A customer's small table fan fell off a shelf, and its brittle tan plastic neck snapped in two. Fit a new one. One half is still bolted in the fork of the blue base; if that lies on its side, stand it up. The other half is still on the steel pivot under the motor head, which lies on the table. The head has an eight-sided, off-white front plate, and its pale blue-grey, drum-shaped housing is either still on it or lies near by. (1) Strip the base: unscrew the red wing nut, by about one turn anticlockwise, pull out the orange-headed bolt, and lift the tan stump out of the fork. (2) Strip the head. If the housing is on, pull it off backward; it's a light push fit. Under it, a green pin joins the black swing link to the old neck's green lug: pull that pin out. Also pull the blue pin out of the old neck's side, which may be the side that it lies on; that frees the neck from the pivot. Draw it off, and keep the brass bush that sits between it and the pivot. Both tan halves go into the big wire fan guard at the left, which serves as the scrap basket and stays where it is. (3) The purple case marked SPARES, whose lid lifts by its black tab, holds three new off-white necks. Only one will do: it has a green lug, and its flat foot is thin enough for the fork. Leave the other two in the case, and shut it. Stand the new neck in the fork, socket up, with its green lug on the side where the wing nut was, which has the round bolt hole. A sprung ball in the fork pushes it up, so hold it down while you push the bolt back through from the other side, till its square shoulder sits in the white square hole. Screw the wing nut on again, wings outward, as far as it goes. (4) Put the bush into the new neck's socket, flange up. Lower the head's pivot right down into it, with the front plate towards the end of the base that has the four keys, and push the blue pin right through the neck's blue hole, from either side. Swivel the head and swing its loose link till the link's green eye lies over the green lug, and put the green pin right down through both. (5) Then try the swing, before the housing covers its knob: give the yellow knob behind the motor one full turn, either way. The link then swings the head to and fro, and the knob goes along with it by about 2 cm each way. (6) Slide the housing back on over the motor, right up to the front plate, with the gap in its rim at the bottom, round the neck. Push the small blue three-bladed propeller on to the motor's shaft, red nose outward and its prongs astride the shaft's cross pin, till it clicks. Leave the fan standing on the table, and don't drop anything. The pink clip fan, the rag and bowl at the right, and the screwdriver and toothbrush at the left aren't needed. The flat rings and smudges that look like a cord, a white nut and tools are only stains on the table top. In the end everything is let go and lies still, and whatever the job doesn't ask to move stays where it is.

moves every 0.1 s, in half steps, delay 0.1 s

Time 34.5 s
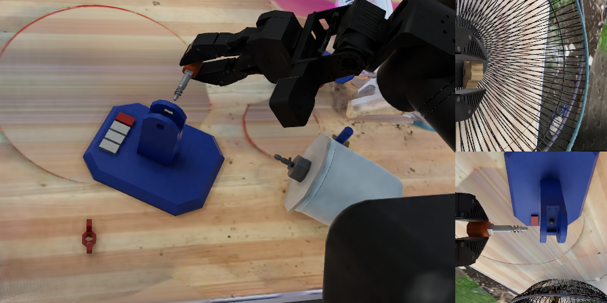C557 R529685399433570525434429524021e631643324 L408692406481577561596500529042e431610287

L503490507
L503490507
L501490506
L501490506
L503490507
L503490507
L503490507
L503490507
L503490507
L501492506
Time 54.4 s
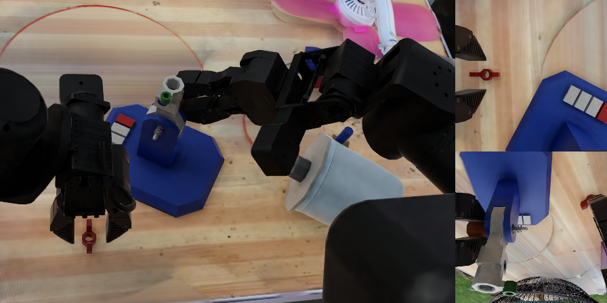C557 R522685382432569525436428525021e635650315 L500703338501600499599500512041e433605291

L498496508
L498496508
L498496508
L498496508
L499496506
L499496504
hold
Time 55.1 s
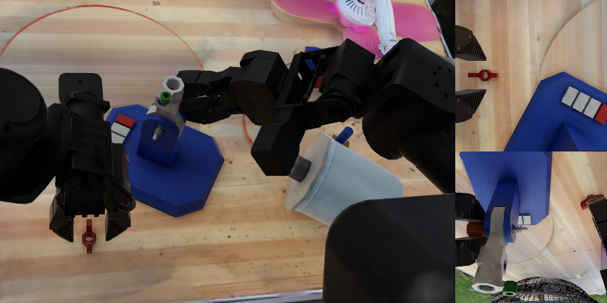C557 R522685382432569525436428525021e635650315 L500703338500600500599500513041e433605291

hold
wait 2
L500518500
L500536500
L501544496
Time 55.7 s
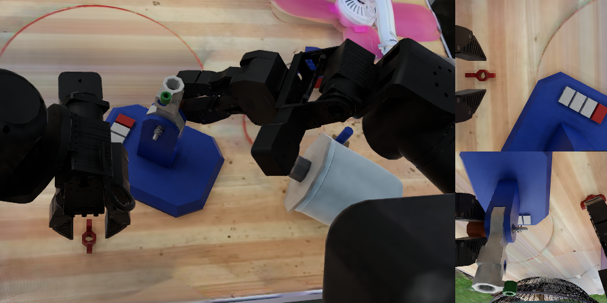C557 R522685382432569525436428525021e635650315 L499704339500600501599500513041e433605291

L501540496
L501524496498502500467
L501510496498502500467
L500502498500500500475
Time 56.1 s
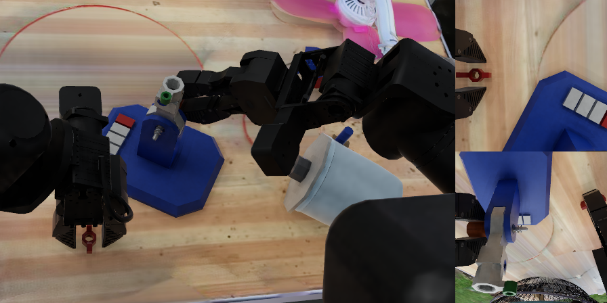C557 R522685382432569525436428525021e635650315 L500710339500600500599500512026e434608292

L500502498500500500491
L501502496498500500491
L500504498498500500491
hold
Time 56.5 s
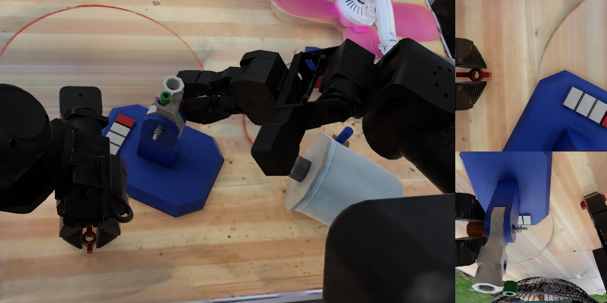C557 R522685382432569525436428525021e635650315 L500710339500600500599500512018e434608292

hold
L501502496
L501502496
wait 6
L502482498
L502462498
L532456513525486481490
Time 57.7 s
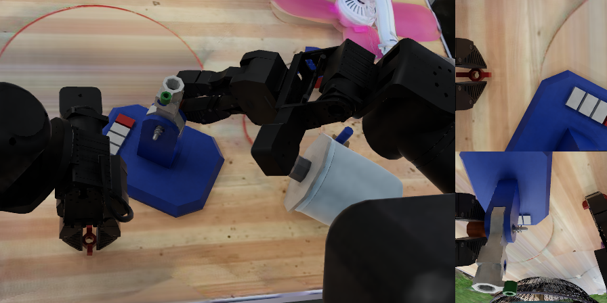C557 R522685382432569525436428525021e635650315 L500708338500600499599500512019e433608290

L562460524547474464490
L582472508551468454490
L591476506552468450490
L586484499548468450490
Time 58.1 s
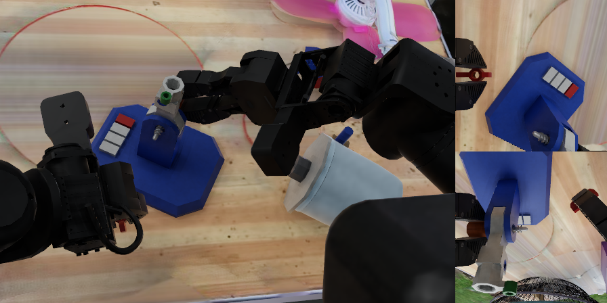C557 R522685382432569525436428525021e635650315 L512700345522591535592469525019e428613279

L580490498544468453490
L577496503534462448490
L578498510527458443490
L547502521527458443490
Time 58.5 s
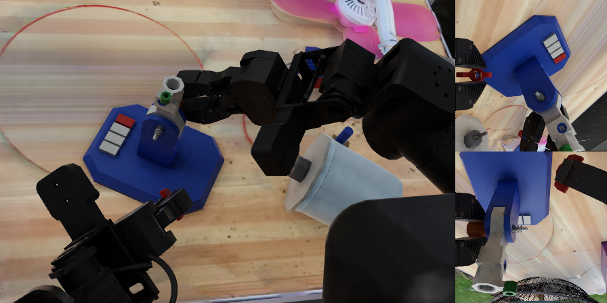C557 R522685382432569525436428525021e635650315 L528695349537562569565429528019e432631276

L525498526531460444490
L482494527528468451490
L462486524527478455490
L424466528530484458490
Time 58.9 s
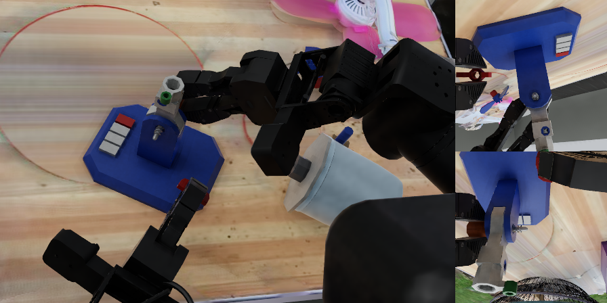C557 R522685382432569525436428525021e635650315 L532692354537529588525405521019e443649272

L408454524530492460490
L419460531523494470490
L448470537515496481490
L481484530508498492490
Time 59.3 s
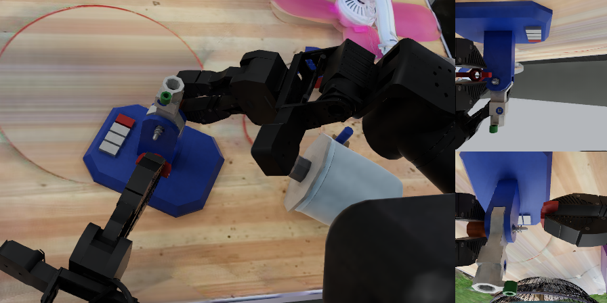C557 R522685382432569525436428525021e635650315 L518685358537503593498400504019e437647261

L492494525
L501498515
L498498508
L497500505
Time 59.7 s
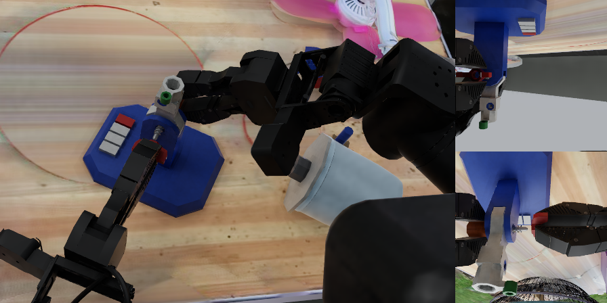C557 R522685382432569525436428525021e635650315 L517683362537500593496400502019e437647262

L497500505
L497500503
L497498503
L497498503
L497498503
L499498504
L499498504
L497498503
L497498503
L497498503
L499498506
L499496506498498502490
L500498510
L505496513
L507498516
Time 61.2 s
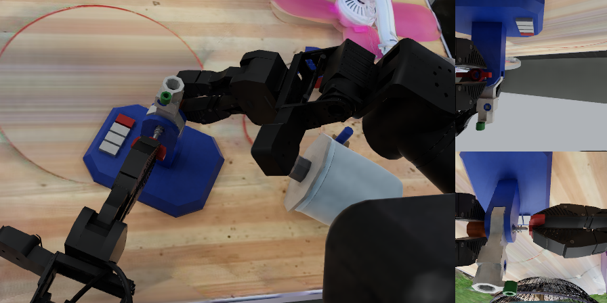C557 R522685382432569525436428525021e635650315 L517683363536501593497400503019e438647262

L507500516
L504500511511500525490
L503500507519500550490
L502504502527500572490
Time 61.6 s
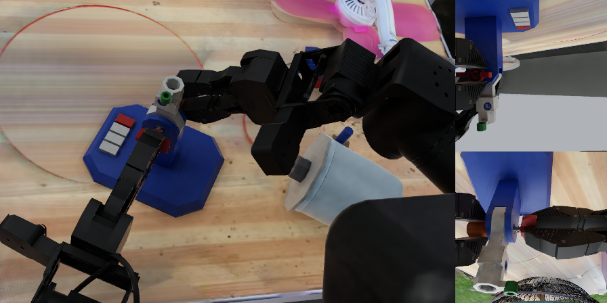C557 R523685383432569525436428525021e635650315 L518683366536501593509400497019e439648265

L501504504532500585490
L501504504533502588490
L501504504532502583490
L501504504532502583490
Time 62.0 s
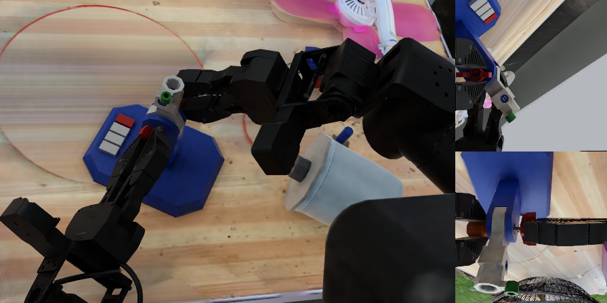C557 R523685383432569525436428525021e635650315 L518683366535501594562425478018e441647274

L501502504533500588490
L501502504537500597490
L501502504538502601490
L501502504537502599490
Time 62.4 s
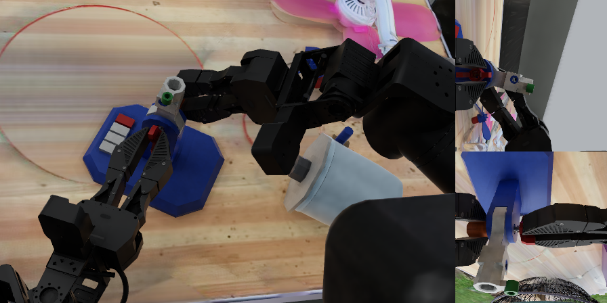C557 R523685383432569525436428525021e636650315 L518683366534500594593487466019e439640279

L502502502535500596490
L500500502533500590490
L500500500532500585490
L500502500531500581490
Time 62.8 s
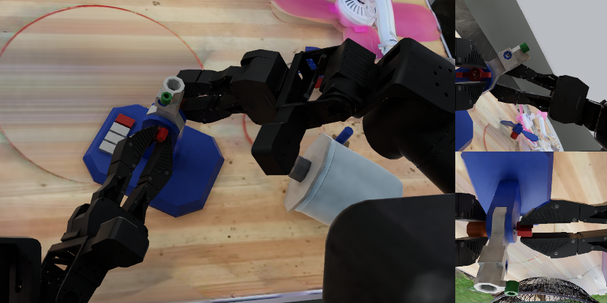C557 R523685383432569525436428525021e635650315 L519683367535499594577557472019e434629281

L500502500527500578490
L500502500527500578490
L500502500528500576490
L500502500523500563490
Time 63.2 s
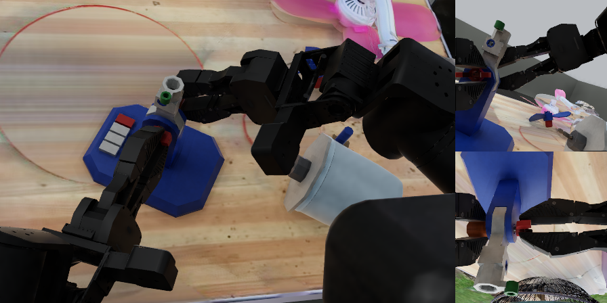C557 R523685383432569525436428525021e635650315 L519683367535499594532594489019e433624285

L500502498517500551490
L500502498508500527540
L500502498503500507540
L500502500500500500534
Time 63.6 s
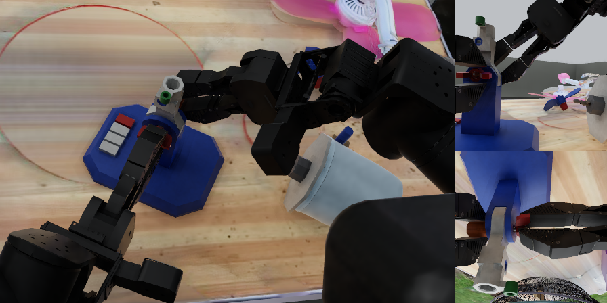C557 R523685382432569525436428525021e635650315 L519683367535499594504600499033e436622290

L500502500500500500516
L500502500500500500505
hold
hold
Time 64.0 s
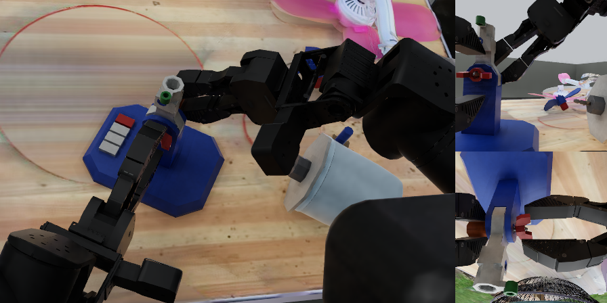C557 R523685382432569525436428525021e635650315 L519683367535499594504600499057e436622289

hold
L500500500492500482500
L500500498484500462500
L494498501478500442500
L494498501473500428500
L489500504472498424500
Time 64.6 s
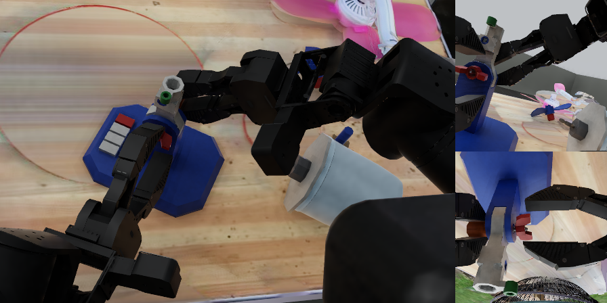C557 R523685382432569525436428525021e635650315 L520683366537500593536592486057e434623285

L491500502473498422500
L491502502469498419500
L493504503467500419500
L498504502467500412500
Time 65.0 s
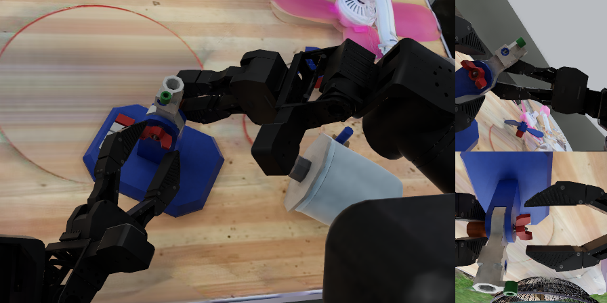C557 R523685382432569525436428525021e635650315 L519682366536499593580551470057e434630281

L496506499466500408500
L498506498463500401500
L498506498462500397500
L503504495464500406500
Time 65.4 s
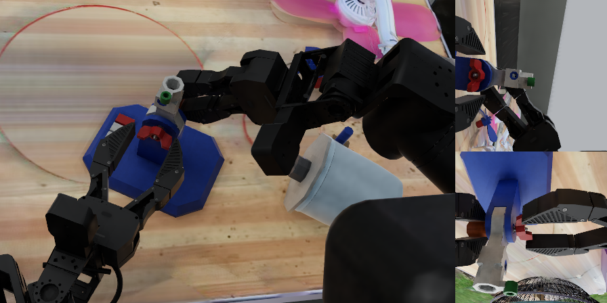C557 R523685382432569525436428525021e635650315 L518682367535499594591478466057e440640280

L504504491468502415500
L509498490471502420500
L508496492473502422500
L508490494470502417500
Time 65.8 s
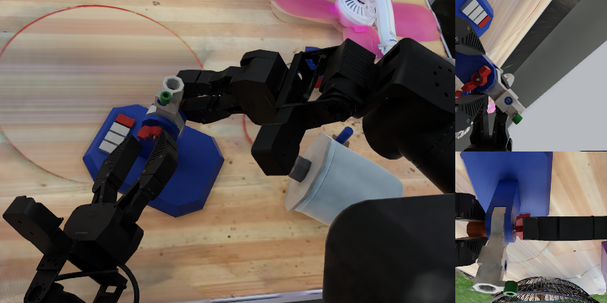C557 R523685382432569525436428525021e635650315 L518684367535500594560423478057e443647277

L503488497467500410500
L502480498473498420500
L502480500479498432500
L500486502490500463500
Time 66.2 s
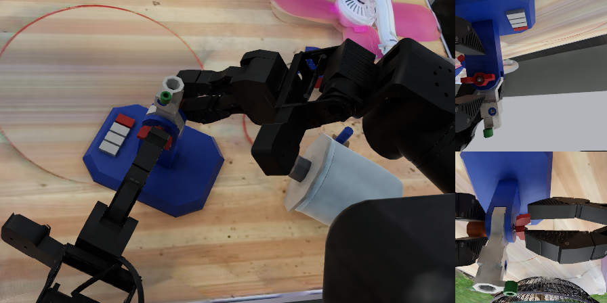C557 R523685382432569525436428525021e635650315 L519685366535501594507400498057e440648269

L498490502498500489500
L498496502
hold
hold
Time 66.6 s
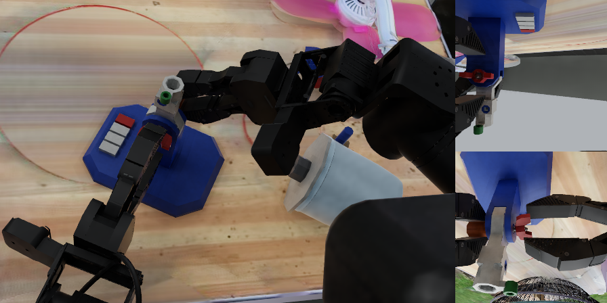C557 R523685382432569525436428525021e635650315 L519683366535500594496400501057e440648267

L501498504513496499488
L502498511525494498487
L501506506516496500460
L497506503506498501460
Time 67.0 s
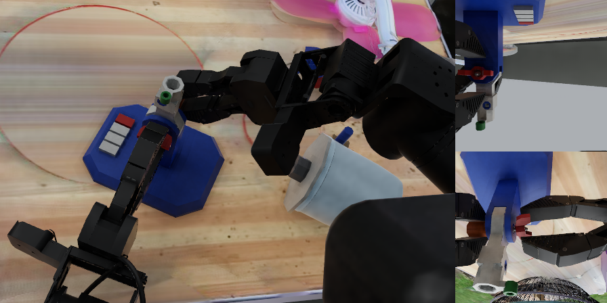C557 R523685382432569525436428525021e635650315 L519683367533490594495401491045e443651268

L500498502502500500468
L500498500500500500485
L500500500500500500490
L500500500500500500490
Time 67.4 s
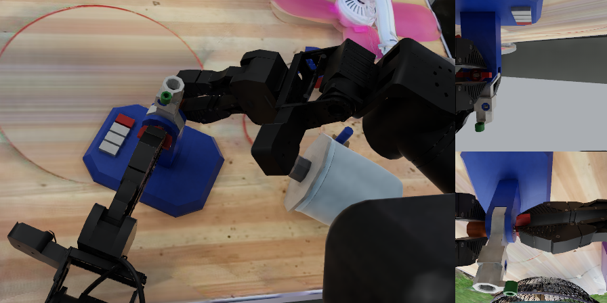C557 R523685382432569525436428525021e635650315 L519683367533489594495401490019e443652268

L500500500500500500490
L500500500504500528490
L502500500506500555490
L502502500510500574490
L502502500514500583490
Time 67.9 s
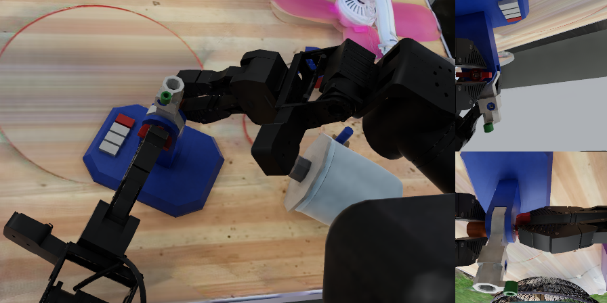C557 R523685382432569525436428525021e635650315 L519683368534495594522403487019e443650271

L502502502523502581490
L502502502528502576490
L502504502528502574490
L502504502528502574490e496478519
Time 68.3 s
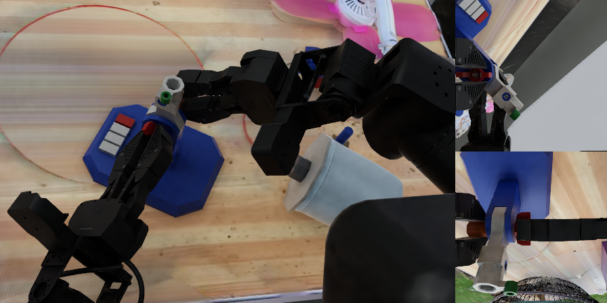C557 R523685382432569525436428525021e635650315 L519683368534500594570433475019e444644282

L502504502533502588490e480468508
L499502504537502597490
L501502504539502599490
L501502504537502599490
